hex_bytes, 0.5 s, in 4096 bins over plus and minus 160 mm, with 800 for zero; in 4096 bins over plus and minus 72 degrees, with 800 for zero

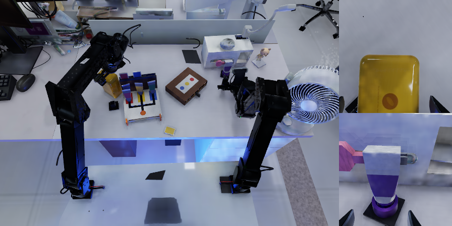R 311 781 640, -13 22 97, 99 1 13, 51. L -270 698 572, -40 88 25, 55 1 83, 80. Camera 832, 1 88 48, 100 -1 0

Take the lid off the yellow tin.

80080080080080080068D80680288E800800800161
